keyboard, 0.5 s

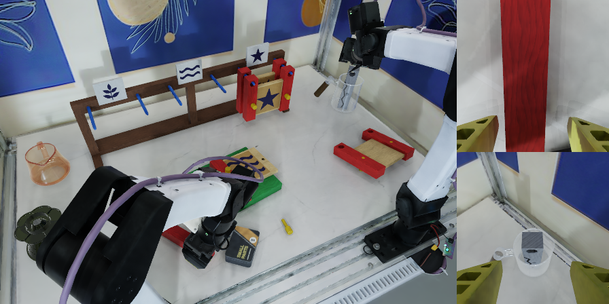R 391 467 870, 31 55 77, 93 0 -38, 54. L -49 666 366, -21 97 15, 53 -2 85, 55. Camera 693, 0 70 71, 100 0 0

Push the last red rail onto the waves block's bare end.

L> x1
